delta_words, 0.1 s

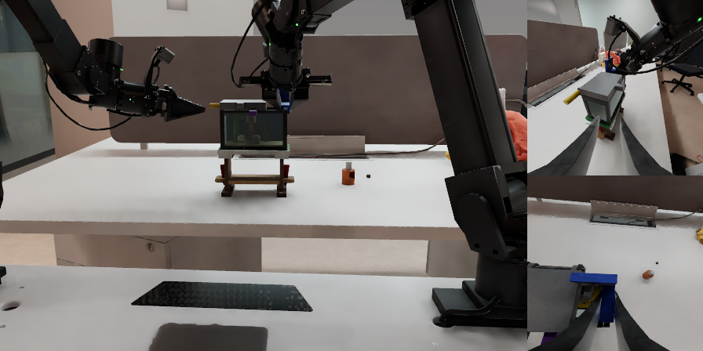R 43 83 949, 4 67 74, 100 -1 -4, 16. L -129 82 906, 93 18 31, 31 2 -95, 29. Camera 264, 0 23 97, 100 0 0

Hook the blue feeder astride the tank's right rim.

R right 1 up 5 tipaway 1 close 16 L right 0 open 1
